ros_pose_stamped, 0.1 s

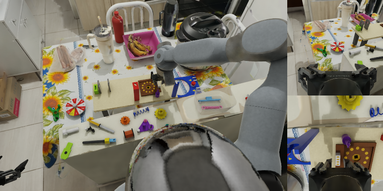R 554 -175 189, 26 -2 -96, 5 100 0, 32. L 293 468 295, 73 -30 -61, -37 -93 2, 102. Camera 4 48 1019, 51 -13 -85, -25 -97 0
right_pose: {position: {x: 0.5538, y: -0.1748, z: 0.1888}, orientation: {x: 0.024, y: 0.991, z: -0.004, w: 0.133}}
right_gripper: {position: 0.0317}
left_pose: {position: {x: 0.2929, y: 0.4682, z: 0.2947}, orientation: {x: 0.882, y: -0.164, z: 0.433, w: 0.091}}
left_gripper: {position: 0.1018}

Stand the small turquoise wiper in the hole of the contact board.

right_pose: {position: {x: 0.5496, y: -0.1744, z: 0.2020}, orientation: {x: 0.025, y: 0.991, z: -0.004, w: 0.131}}
right_gripper: {position: 0.0320}
